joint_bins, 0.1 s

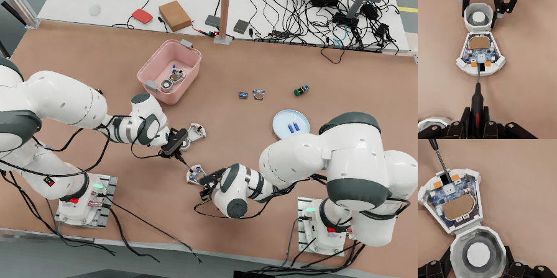R joints 83 22 0 -138 -86 159 132, 75 -31 12, 39 25 -89, 53 -85 0, 66. L joints -33 3 -27 -154 -54 156 112, 186 138 82, -22 -31 -93, -83 55 1, 21. Camera -184 -28 1122, 41 3 -91, 10 -99 2

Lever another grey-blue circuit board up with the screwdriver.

128 128 128 128 128 128 128 75 128 128 128 128 128 128 128 0
